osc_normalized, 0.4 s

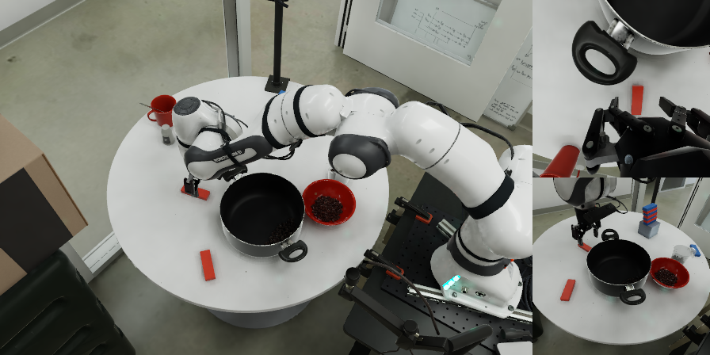R 751 108 60, 0 0 -100, -21 98 0, 88. Camera 170 679 1243, 30 -48 -82, -85 -53 1

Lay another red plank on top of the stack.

[-0.001, 0.000, -0.080, 0.000, 0.000, 0.000, -1.00]
